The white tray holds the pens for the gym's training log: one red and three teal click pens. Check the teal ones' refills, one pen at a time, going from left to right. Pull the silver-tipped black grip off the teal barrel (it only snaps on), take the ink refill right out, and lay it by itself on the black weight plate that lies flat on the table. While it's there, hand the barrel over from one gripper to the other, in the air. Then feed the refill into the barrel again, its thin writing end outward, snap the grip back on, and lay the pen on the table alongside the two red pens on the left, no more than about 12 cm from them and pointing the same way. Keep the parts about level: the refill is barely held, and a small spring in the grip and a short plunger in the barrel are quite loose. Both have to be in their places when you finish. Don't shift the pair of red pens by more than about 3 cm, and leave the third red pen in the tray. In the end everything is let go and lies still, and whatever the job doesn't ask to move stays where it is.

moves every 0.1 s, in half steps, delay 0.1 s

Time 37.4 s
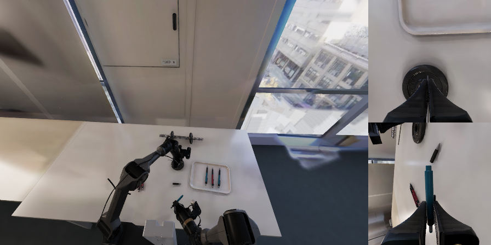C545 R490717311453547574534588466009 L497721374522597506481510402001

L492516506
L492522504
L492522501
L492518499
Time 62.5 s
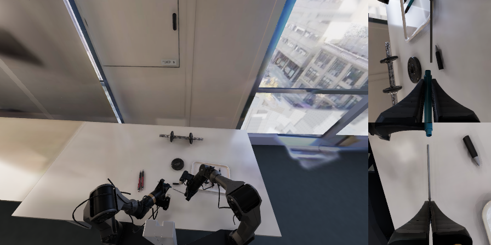C545 R506722321457587478536539585001 L479721334549553569479584450009

R504500504 L504504498
L500504498
L500504498
L500504498
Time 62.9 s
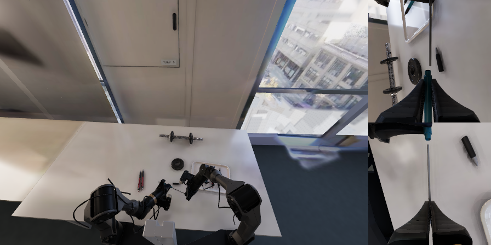C545 R506722322456587478536539585001 L480721334549553569478584450009

hold
hold
hold
hold
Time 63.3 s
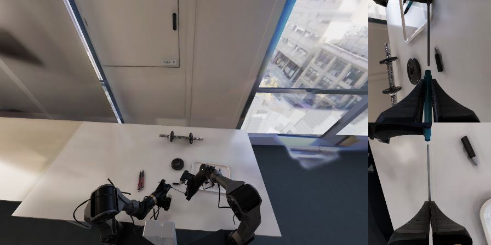C545 R506722322456587478536539585001 L480721334549554569478584450009

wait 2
L502500500
L506500498
L510500495
L514500495
L512500495
L514500495
